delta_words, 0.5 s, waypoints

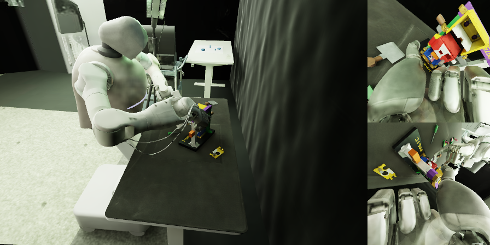R 64 616 973, -18 82 55, -95 -29 13, 94, tips -67 -41 197, -70 -152 196, -28 -79 96, -7 -84 89, 10 -90 78. L 37 693 1183, 97 20 -13, -16 17 -97, 92, tips -56 43 197, -57 151 197, -25 77 97, -6 79 93, 13 85 83. Camera 816, 0 53 85, 100 0 0

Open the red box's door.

R right 0 tipaway 0 open 1t500499500i501501500r500500500 L left 12 down 1 away 17 tipaway 0 open 3t500500500i500499500m500500500r500500500l500500500
